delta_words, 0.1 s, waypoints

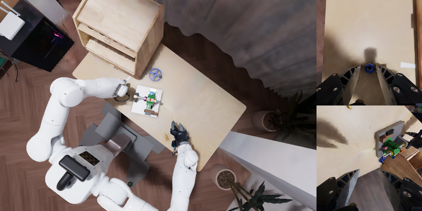R 120 1115 -59, -14 68 72, -79 -52 34, 52. L -277 1264 179, -14 99 9, 53 0 85, 39. Camera 1280, 0 100 5, 100 0 0

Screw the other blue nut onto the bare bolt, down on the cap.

R right 0 tipaway 0 close 1 L right 1 down 1 tipaway 0 close 4
